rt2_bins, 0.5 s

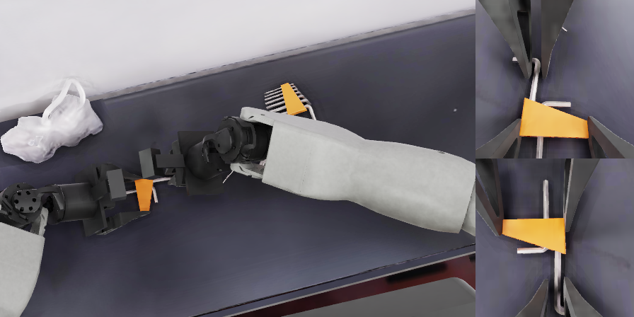R 447 116 16, 3 57 -82, 100 -3 1, 13. L 428 179 13, 2 -81 -59, -100 -2 -2, 56. Camera 165 67 1258, 23 -5 -97, -21 -98 0

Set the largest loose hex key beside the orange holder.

0 129 117 138 162 128 132 242 128 128 128 128 128 128 129
